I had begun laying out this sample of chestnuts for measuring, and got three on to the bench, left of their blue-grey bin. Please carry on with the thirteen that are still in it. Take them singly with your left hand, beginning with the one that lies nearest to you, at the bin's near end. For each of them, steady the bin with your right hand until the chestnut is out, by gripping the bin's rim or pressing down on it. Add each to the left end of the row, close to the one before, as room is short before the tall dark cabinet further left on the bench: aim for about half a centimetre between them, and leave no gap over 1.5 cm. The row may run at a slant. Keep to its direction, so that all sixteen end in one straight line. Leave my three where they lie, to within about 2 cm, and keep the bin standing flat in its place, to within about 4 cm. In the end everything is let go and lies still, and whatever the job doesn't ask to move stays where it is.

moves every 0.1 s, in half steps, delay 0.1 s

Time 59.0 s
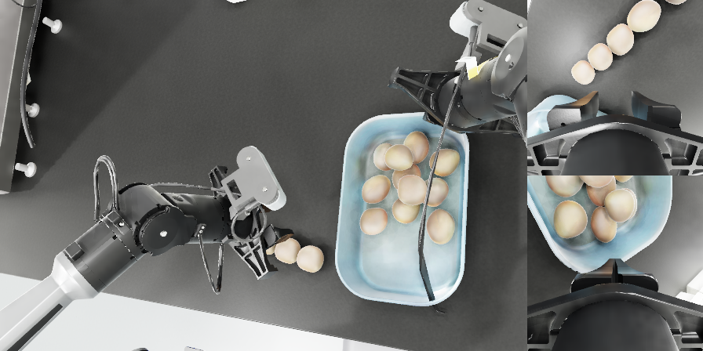C556 R465658311442578522428438532000 L413655281517598513449497586044

R503506497 L584486490486452483500
R503506497 L584486490486452483500
R503506497 L584486490485452484500
R501506499 L584486490485452484500
R501506499 L584486490485452487500
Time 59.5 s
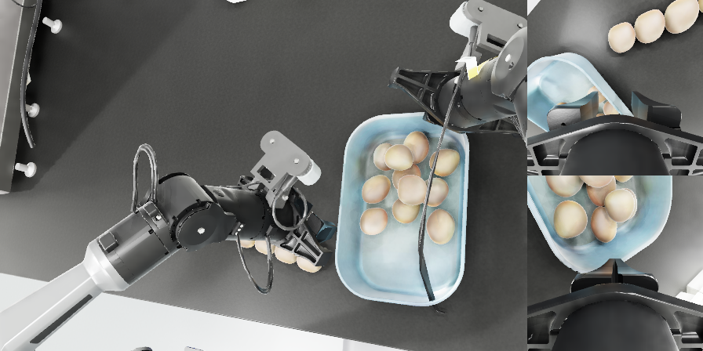C556 R465658311442578522428438532000 L429654279520597509424510564044

R503506497 L585484489486452485500
R503506497 L585484489486452485500
R501506499 L585482489485452484500
R503506497 L582480489485454484500
R503506497 L575478490486458485500
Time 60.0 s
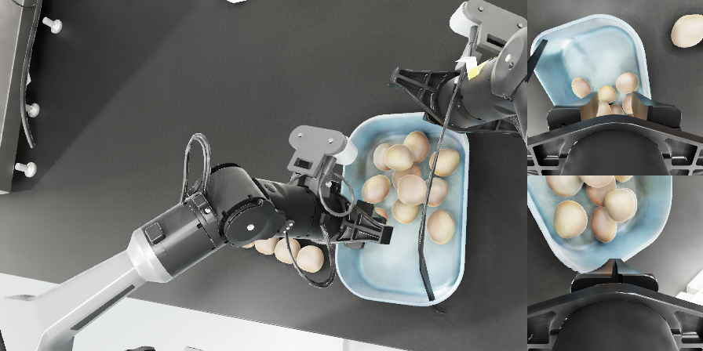C556 R465658311442578522428438532000 L445655278523597506408520534044

R503506497 L558476492491468487500
R503506497 L550476492493474487500
R501506499 L544474492495478488500
R503506497 L543474493496480490500
R503506497 L537472493498484489500
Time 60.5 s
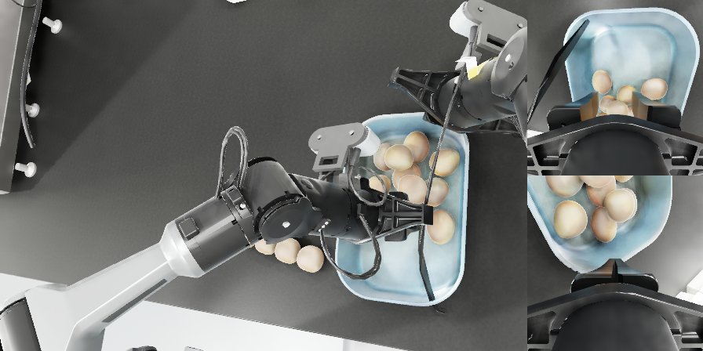C556 R465658311442578522428438532000 L455656277525597504404525511044

R503506497 L530472494498486489500
R501506499 L527470494499488490500
R503506497 L528470495500490489500
R503506497 L528470495500490489500
R503506497 L528470495500490489500
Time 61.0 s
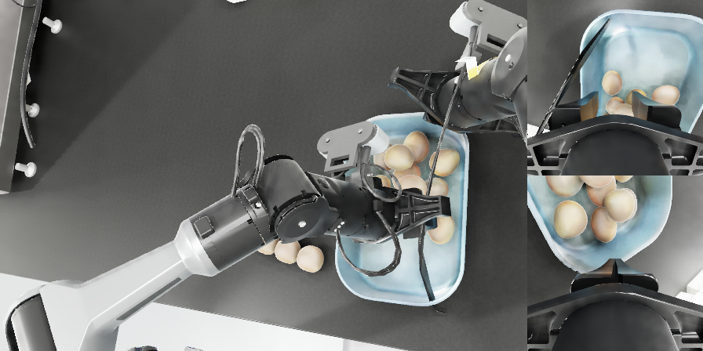C556 R465658311442578522428438532000 L459656276526596503403526501044

R501506499 L523470495502494490500
R503506497 L519468496503496492500
R503506497 L513468496503500492500
R503506497 L511468498505500490500
R501506499 L510468496505500490500
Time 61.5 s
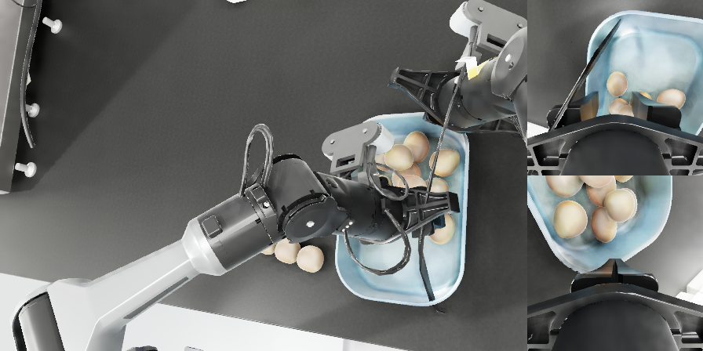C556 R465658311442578522428438532000 L461656276527596503404527497044

R503506497 L510468496505500490500
R503506497 L509470497503500492500
R503506497 L507476499504500493500
R501506499 L506484500
R503506497 L504492502
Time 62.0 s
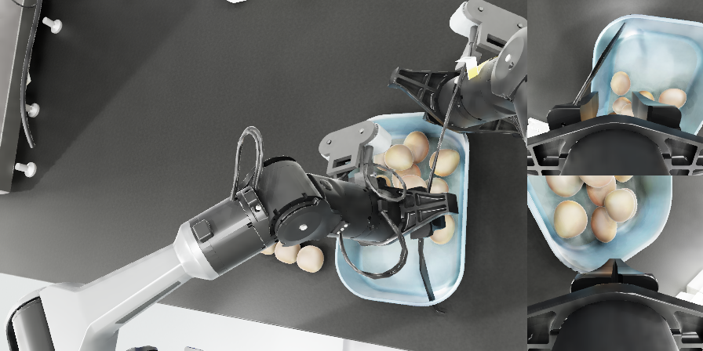C556 R465658311442578522428438532000 L462653276529596504404529498044

R503506497 L503496503
R501506499 L501500504
R501506499
R503506497
R503506497 L500520503498500504500
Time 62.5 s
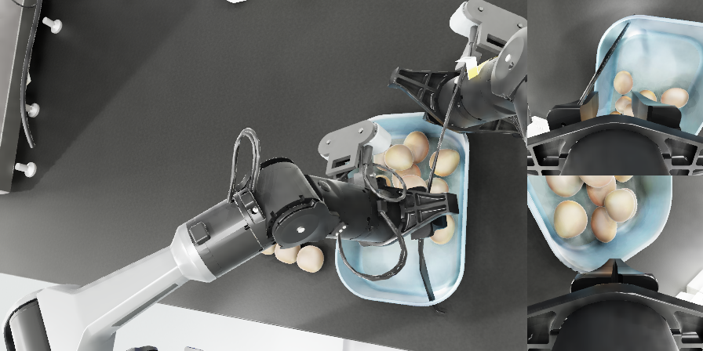C556 R465658311442578522428438532000 L462653276530595505405530498044

R503506497 L499540501495500510500
R501506499 L499568501492502515500
R503506497 L499590501491502519500
R503506497 L497580500491502517500
R501506499 L496564501494502514500
R503506497 L493550501495502513500
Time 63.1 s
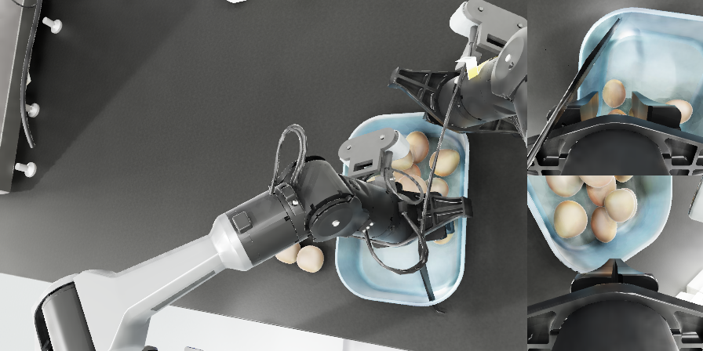C556 R465658311442578522428438532000 L462665275522598500403522496044

R503506497 L493536501495502510500
R503506497 L492528500497502508500
R503506497 L492520500498502507500
R503506497 L492518500498502507500
R503506497 L493516501498502504474
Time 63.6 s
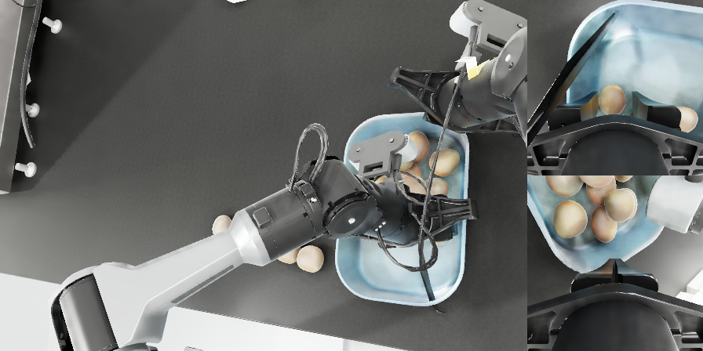C556 R465658311442578522428438532000 L462669275519598498402519496044

R501506499 L494512500498502504474
R501506499 L492512500498502504484
R501506499 L492512500500502506484
R501506499 L492512500500502506484
R501506499 L492490500501502501490
R501506499 L493470498503500497490
R501506499 L493428498506500489490
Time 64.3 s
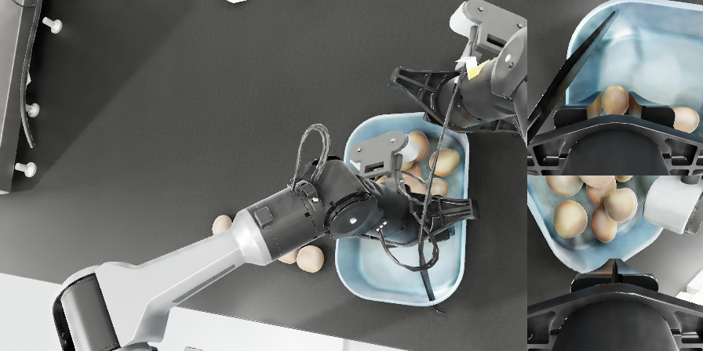C556 R465658311442578522428438532000 L462669276519598498402519496035

R501506499 L493390498511500479490
R501506499 L493398498509500481490
R503506497 L493424498506500486490
R501506499 L493464496
R501506499 L493486496
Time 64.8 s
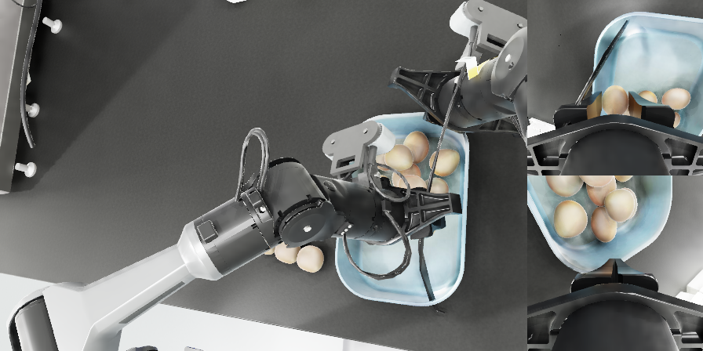C556 R465658311442578523428438532000 L463654276530595505405530499035

R501506499 L493492496
R501506499 L494492497
R501506499 L494492497
R501506499 L494492497
R501506499 L496494498
R501506499 L499496499
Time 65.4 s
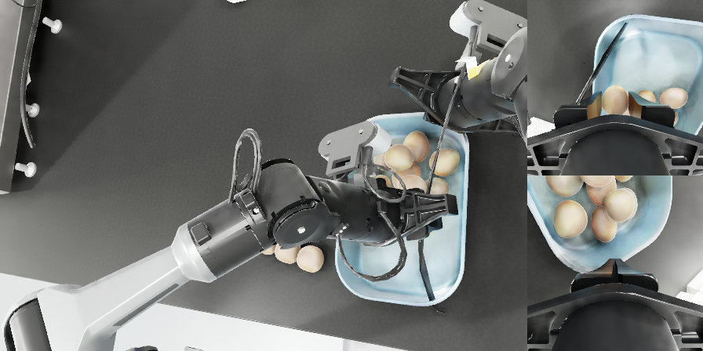C556 R465658311442578523428438532000 L462653276530595505405530498035

R503506497
R501506499
R501506499
R501506499
R501506499 L479500504506510503490
R501506499 L460502507510520507490
R501506499 L439502511515534510490
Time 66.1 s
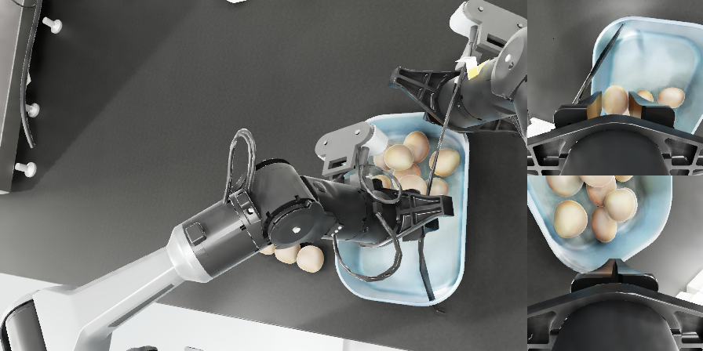C556 R465658311442578523428438532000 L460653275530595504404530501035

R501506499 L426504514518542511490
R501506499 L419506516521546513490
R501506499 L416506518521546513490
R503506497 L420508520521548513490
R501506499 L420508520521548513490
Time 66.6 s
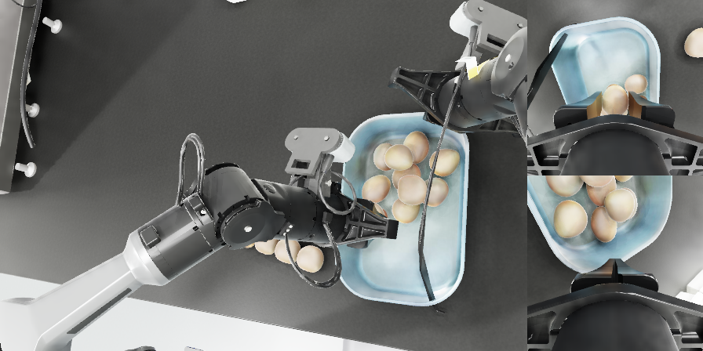C556 R465658311442578523428438532000 L444652276525597505407522530035

R501506499 L420510520519548515490
R503506497 L419510521519548515490
R503506497 L419512521519548515490
R501506499 L419514521518550516490
R501506499 L419516521516550515490
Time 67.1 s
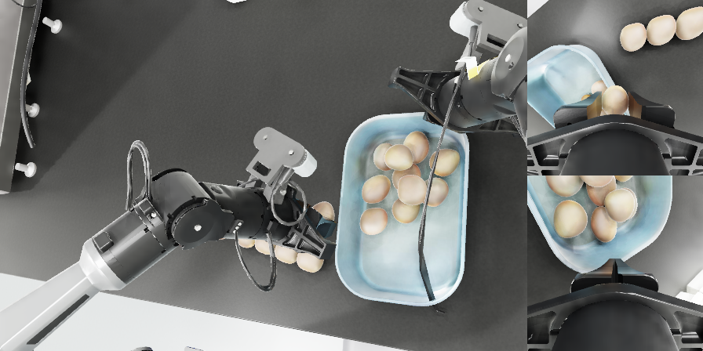C556 R465658311442578523428438532000 L427652279520598508421511560035

R501506499 L420518523515550516490
R501506499 L419520521514550517490
R501506499 L420522520515548519490
R501506499 L420524520513548520490
R501506499 L420524520511548520490
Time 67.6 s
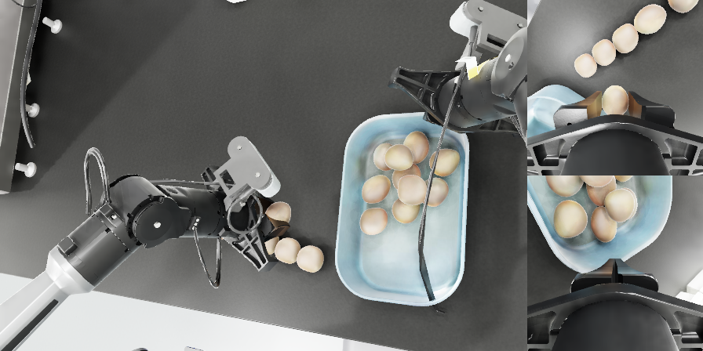C556 R465658311442578523428438532000 L410653281516598511445499584035

R501506499 L419524521511550520490
R501506499 L417524520508550520490
R501506499 L416524518506550521490
R503506497 L416524518506550521490
R501506499 L415524517504550521490
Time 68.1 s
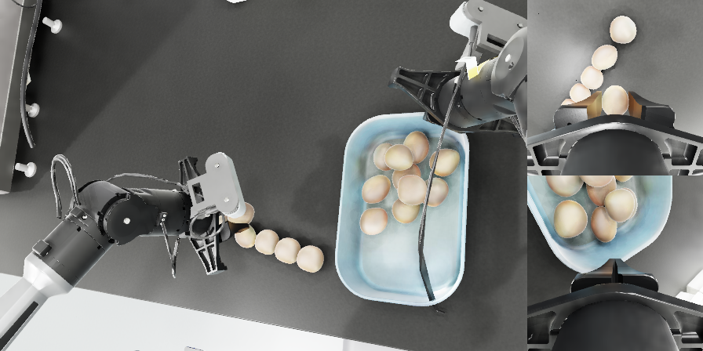C556 R465658311442578523428438532000 L393654284510599514476489596035

R501506499 L415526517504550521490
R501506499 L416526515501550521490
R503506497 L416526515499550523490
R501506499 L417532514494550522490
R501506499 L423538511489546521490
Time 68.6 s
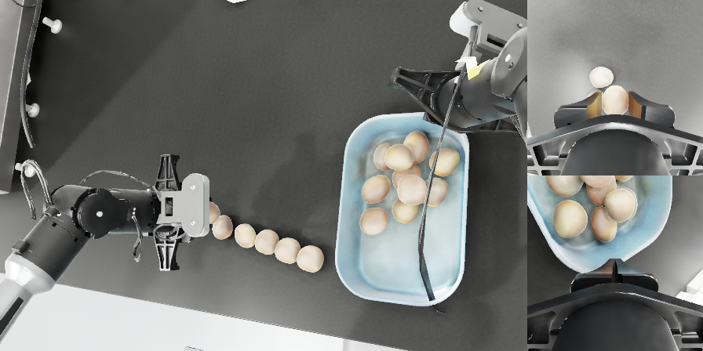C556 R465658311442578523428438532000 L376656287504599516511484598035

R501506499 L442538508487534515490
R501506499 L460548504483524511490
R503506497 L472554502480518508490
R501506499 L477554502479514506490
R501506499 L481548504481512506490
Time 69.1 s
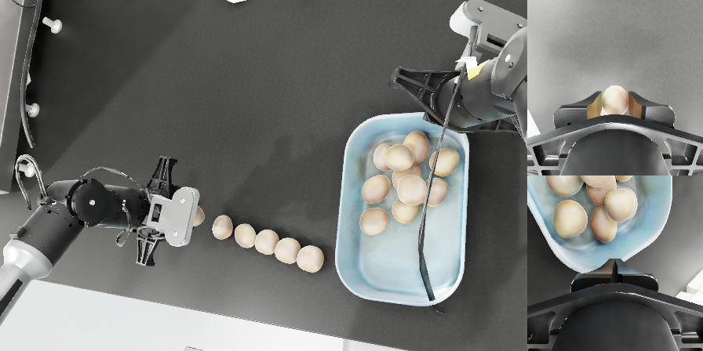C556 R465658311442578523428438532000 L367660288500600510531491595035

R501506499 L484542504483508505490
R503506497 L489538502484506504490
R501506499 L492538500484504504490
R501506499 L494538497484504504490
R501506499 L496538496484502504490
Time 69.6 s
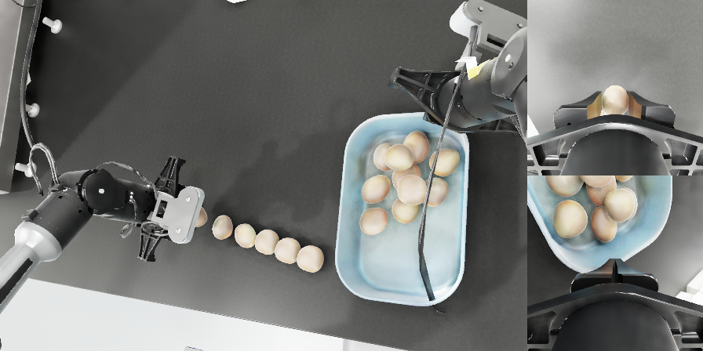C556 R465658311442578523428438532000 L365665289500600503535497594035

R501506499 L496536496484502504490
R501506499 L497530497487502504490
R501506499 L496524496489502502490
R501506499 L496520496491502503490
R503506497 L496520496491502503490
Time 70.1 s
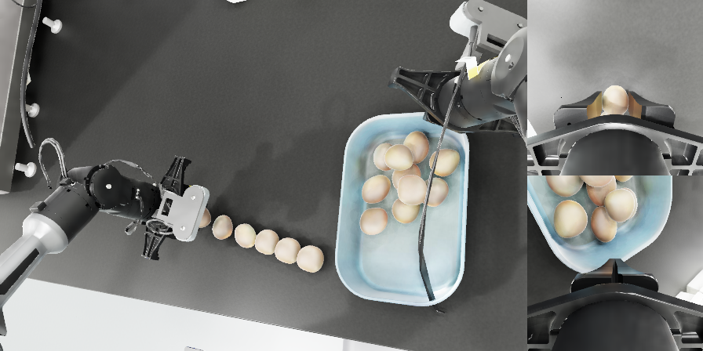C556 R465658311442578523428438532000 L365667289499600501535500594035

R501506499 L496520496491502503490
R501506499 L495520494490500504490
R501506499 L496516496491500503490
R501506499 L497510497
R501506499 L499504499
R501506499
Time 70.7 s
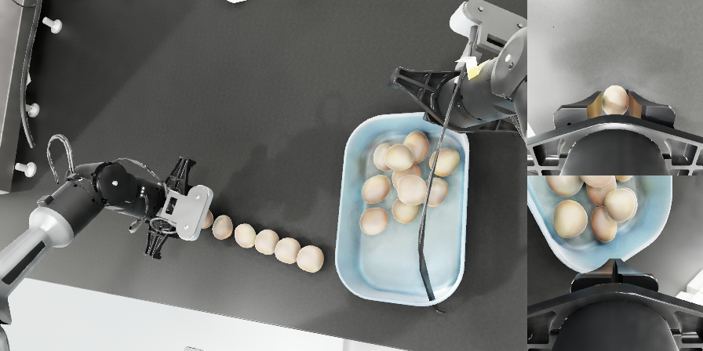C556 R465658311442578523428438532000 L364669289498600497536503593035

R501506499
R501506499
R501498499 L497502500
R503490497501500501500 L496504501
R503474497504500502500 L496508501
R501458499510500502500 L499510501
R503436492514506503500 L500508500500502500514
R505414487518512505500 L499504499500502500513
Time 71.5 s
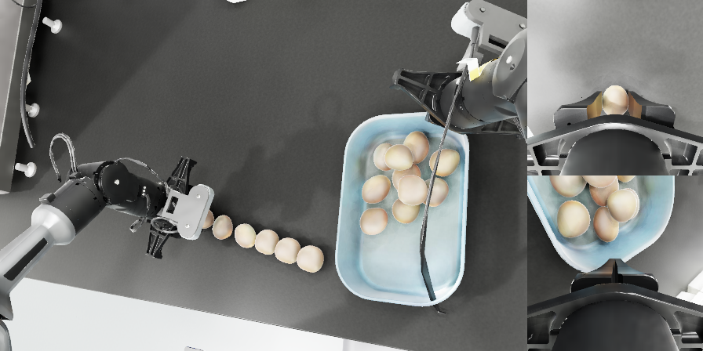C556 R466658311443579523428439532000 L364670289498600497536503593036

R506408478520526506500 L500482497508500500509
R510414469518538508500 L503462497516498499500
R511434459514546509500 L521444496523486498500
R513448455512548510500 L538436497526476495500
R514458454514550512500 L562448494517464492500
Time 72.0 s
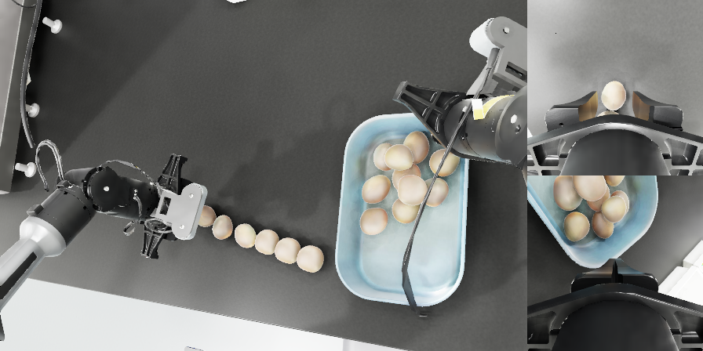C556 R469648303450577540435437542000 L365665290499600506532494595046

R516464455515550513500 L575462490509458489500
R516466452518550516500 L582476489502454487500
R516468450522548518500 L588480495500452486500
R512470445525546521500 L591480497500450486500
R509472442527544524500 L592484496498450486500
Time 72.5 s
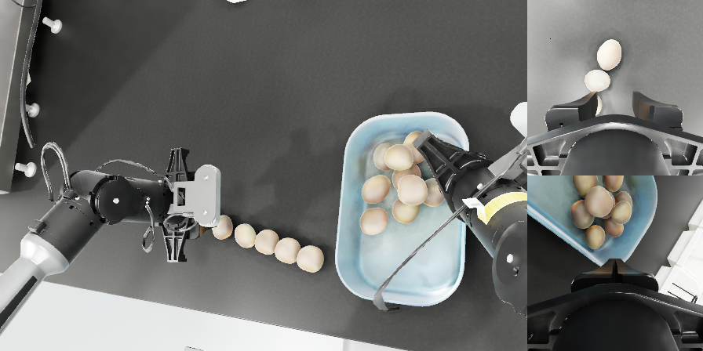C556 R473646289462571559455430556000 L380658289501599512503488599046

R502474441527536526500 L594488495495448486509
R496476440529530528500 L594488495493448487509
R486480442527520529500 L594488495493448487505
R482484443527512526500 L592488493493450487500
R482498451523504519500 L592486493495450486500
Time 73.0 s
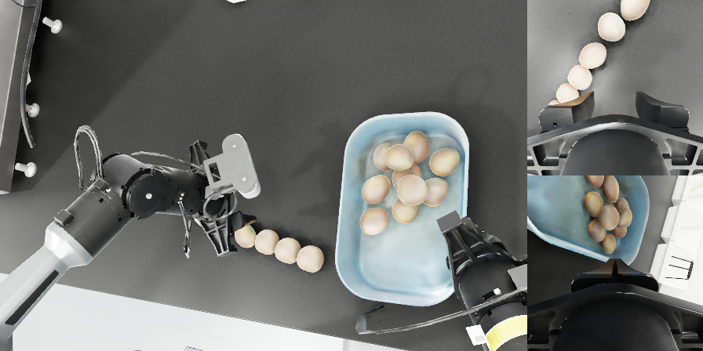C556 R473647272465558574481419555000 L398656289503599510468491594055

R482510460519500512500 L594486492495450486500
R484522480513500502500 L595484493496450487500
R485528495507498490500 L595484493496450487500
R488516508507498490500 L594484492496450487500
R491498514510498493500 L592484493495450486500
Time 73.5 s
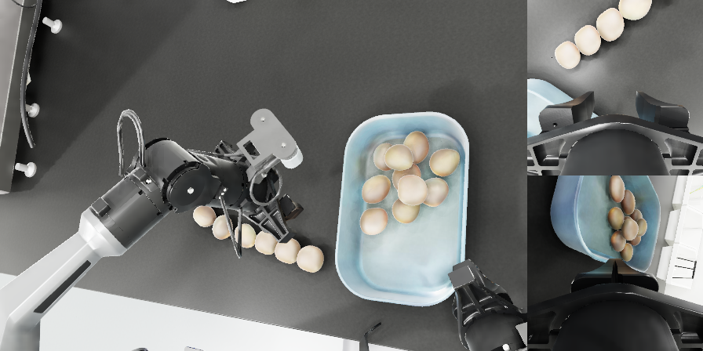C556 R471654262464555575484417554000 L416655289505599510438496578055

R491486517511498498500 L592484493493450487500
R490482515513496496500 L592484493493450487500
R490482515513496496500 L592484490495450486500
R490482515513498496500 L592484490495450486500
R490484515511498498500 L591482492496452484500
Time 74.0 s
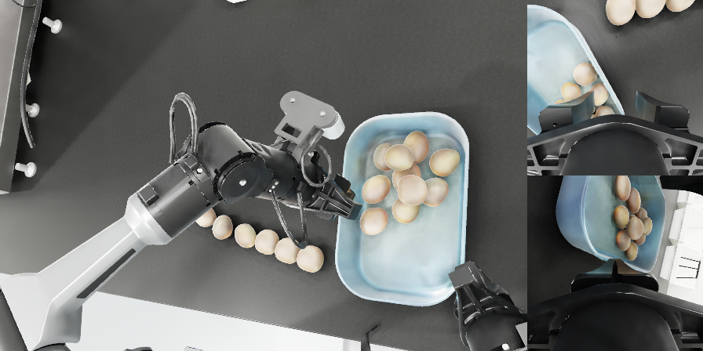C556 R471655262465556575484417554000 L434655289507599508415502552055

R491486511510498499500 L582480492498456486500
R493490507 L564480492498466489500
R496494504 L553478492498472489500
R499496501 L546476493500478489500
L543474493500480489500
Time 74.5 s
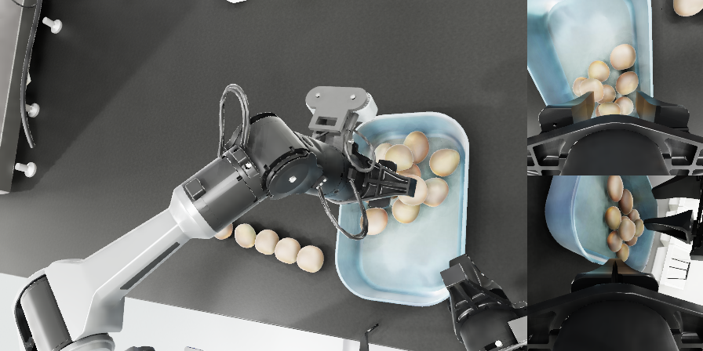C556 R470653264465552578482415549000 L447656289509599508404506527055

L537474493500484489500
L531472493502488490500
L527472494502490490500
L527472494502490490500
L527472494502490490500
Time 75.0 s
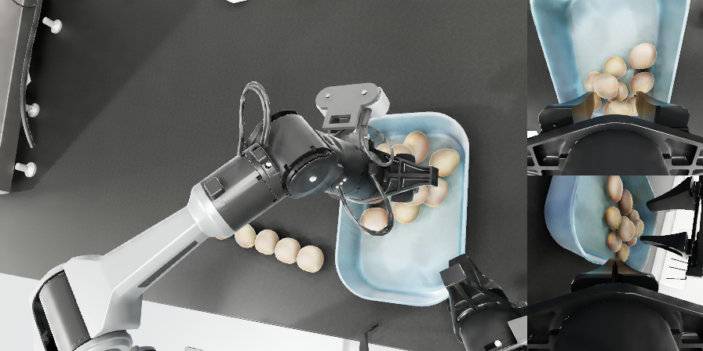C556 R470653264465552578482415549000 L453656289510599509402509516055

L527470494502490490500
L521470494502494490500
L516468493503498492500
L510468493502500493500
L510468493503500494500
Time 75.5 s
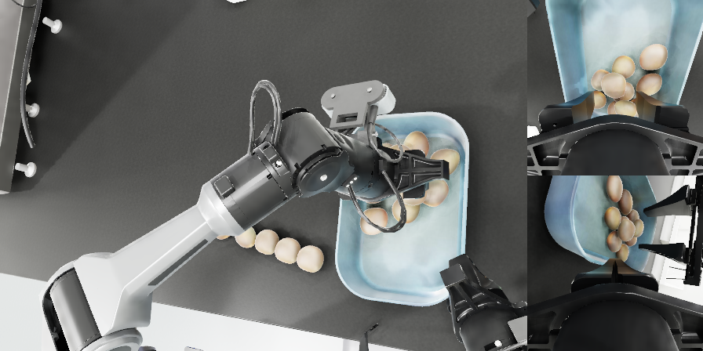C556 R470653264465552578482415549000 L456656289511599509401510511055

L509470492504502493500
L507470493504502493500
L507472496504502493500
L504476499503500494500
L503486500
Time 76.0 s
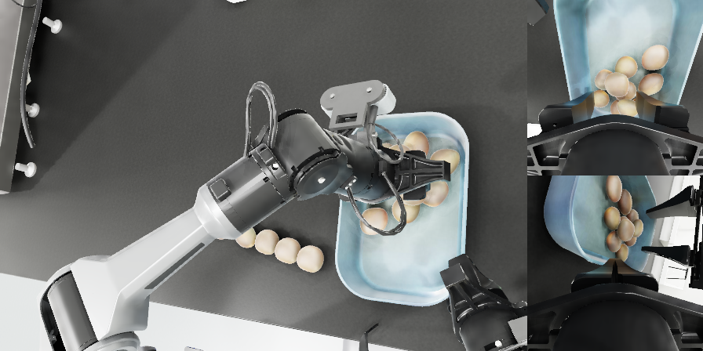C556 R470653264465552578482415549000 L456654289512599509401511511055

L501492499
hold
hold
hold
hold
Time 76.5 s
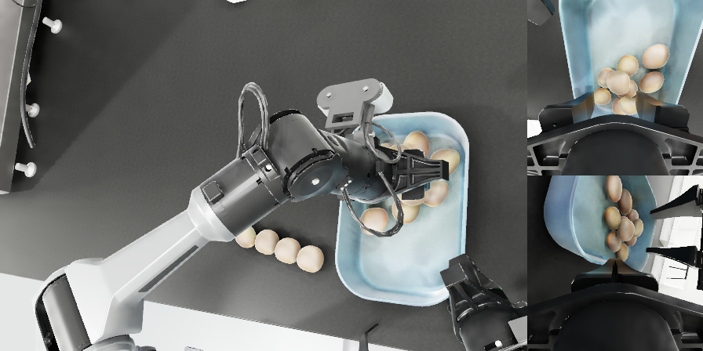C556 R470653264465552578482415549000 L457653289513599510401512511055

hold
R497510500497498497500 L500520500497500503500
R497518500495498494500 L500538500496500507500
R497522500493498493500 L500552500493500510500
R497522500495498491500 L500558500493500510500
R497520500496498493500 L501552501493500510500
R497514500497498494500 L503536503496500507500
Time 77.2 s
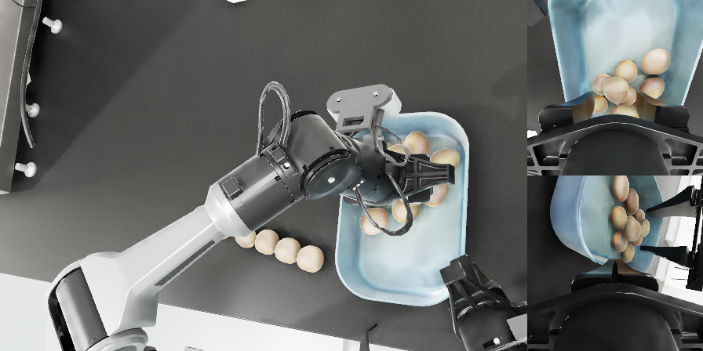C556 R470655264466555576481417552000 L456659288509599507401509510055

R499512499497498494500 L503530503497500506500
R499512499497498494500 L500526503
R499514499497498494500 L500528500497502506500
R497514497499496493500 L501528501
R500516494496496493500 L501526501
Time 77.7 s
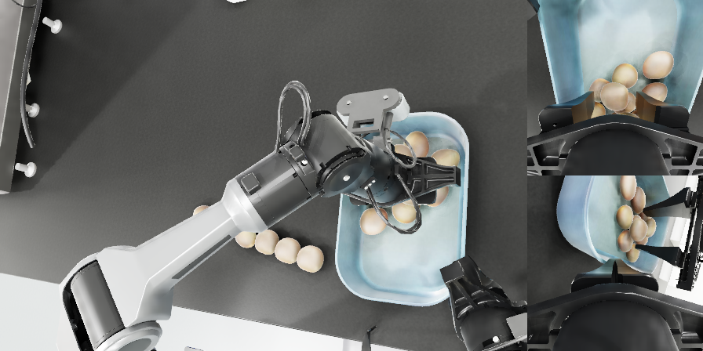C556 R471657264468557575479418553000 L456663288507600505401506510055

R502518493496496493500 L500524503498500504500
R500516494497496494500 L501518504
R500514494497496494500 L500514503
R502514493497496494500 L501510501
R502514493497498494500 L501508501
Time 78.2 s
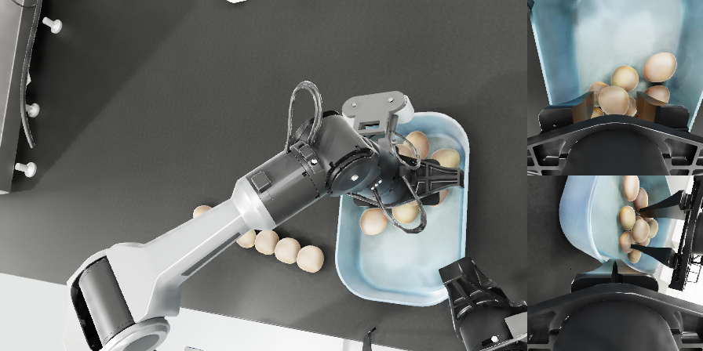C556 R470658264468557575478418553000 L456665288505600504401505510055

R502514493497498494500 L500508503
R503514494497498494500 L500508503
R503514494497498494500 L499508501
R504512493496498496500 L499504501
R503512494496498496500
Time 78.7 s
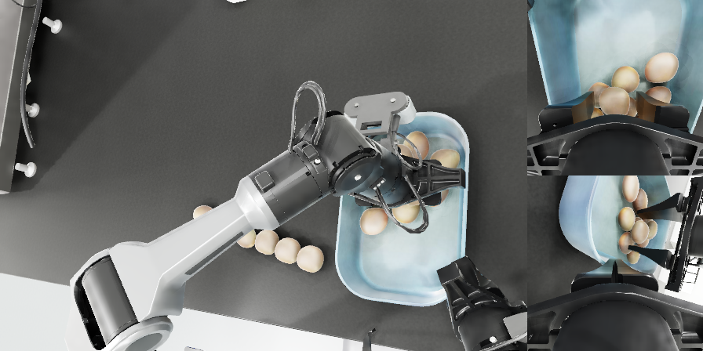C556 R470658264468557576477418552000 L457666288505600504401505510055

R503512494496498496500
R503512494
R503510494
R503510494
R503510494 L500500500500500500462
R503510494 L500500500500500500462
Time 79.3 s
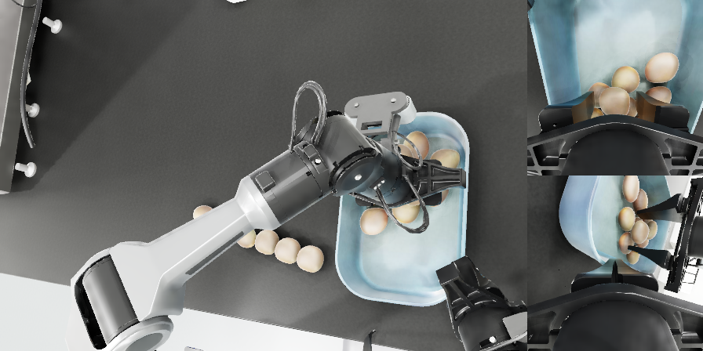C556 R470658264468557576476418552000 L457666288505600504401505510048

R503510494 L497502500499500501477
R503510494 L496502498499500501481
R503510494 L496502498499500501481
R503510494 L496504498499500501481
R503510494 L497486500501500499490
R503510494 L497468500503500494490
R503510494 L497432500508500488490
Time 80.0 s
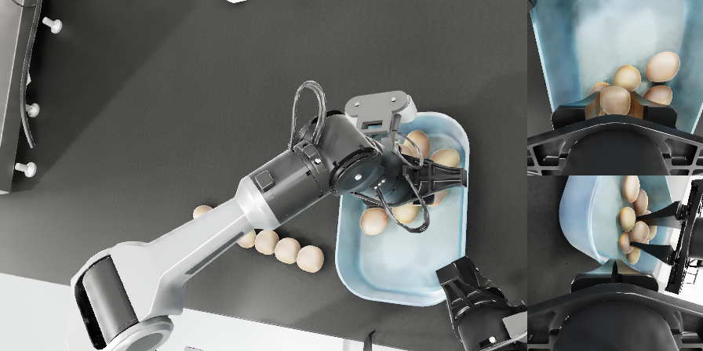C556 R470658264468557576476418552000 L457666288505600504401505510037

R503510494 L497398500512500481490
R503510494 L499414501510500485490
R503510494 L497448500507500490490
R503510494 L497480500
R503510494 L499490501
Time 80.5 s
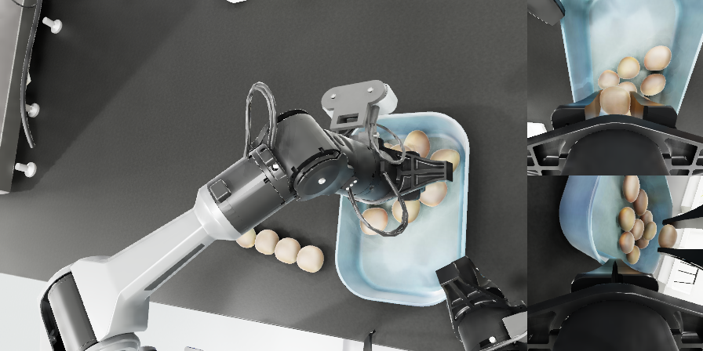C556 R470658264468557576476418552000 L457654288513599509401512511037

R503510494 L500490503
R503510494 L500488503
R503510494 L500490503
R503510494 L501492501
R503510494
